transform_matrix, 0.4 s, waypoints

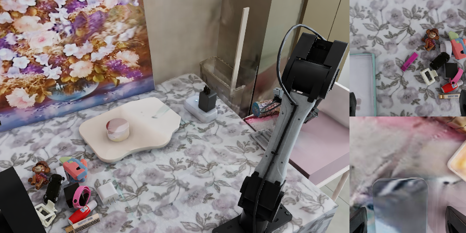R 219 -570 12, 25 4 -97, 17 -98 0, 74. L 283 272 310, 47 0 -88, -1 -100 -1, 98. Camera -283 143 706, 67 -38 -64, -49 -87 0
right matrix: 0.954 0.174 0.245 0.219 0.170 -0.985 0.039 -0.570 0.248 0.004 -0.969 0.012; gripper: 0.074
left matrix: 0.881 -0.013 0.473 0.283 -0.017 -1.000 0.004 0.272 0.473 -0.012 -0.881 0.310; gripper: 0.098

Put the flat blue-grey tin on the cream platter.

right matrix: 0.952 0.174 0.251 0.218 0.167 -0.985 0.052 -0.566 0.256 -0.008 -0.967 0.011; gripper: 0.034
left matrix: 0.881 -0.013 0.473 0.283 -0.017 -1.000 0.004 0.272 0.473 -0.011 -0.881 0.310
